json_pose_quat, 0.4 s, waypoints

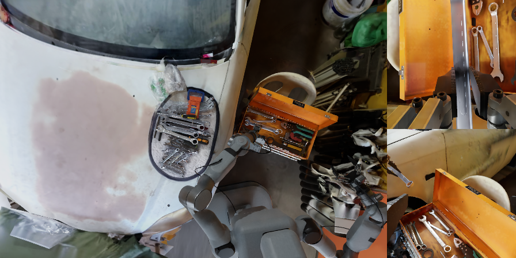R 300 -457 132, 90 35 -26, 36 -93 -1, 100. L 540 -124 -23, 29 -57 -76, -72 39 -57, 15. Camera 514 274 1492, 5 -1 -100, -16 -99 0
{"right": {"position": [0.300, -0.457, 0.132], "rotation": [0.115, -0.779, -0.143, -0.599], "gripper": 0.100}, "left": {"position": [0.540, -0.124, -0.023], "rotation": [0.002, 0.433, -0.833, 0.344], "gripper": 0.015}}

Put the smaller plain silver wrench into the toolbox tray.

{"left": {"position": [0.567, -0.198, -0.170], "rotation": [0.005, 0.434, -0.831, 0.347], "gripper": 0.000}}
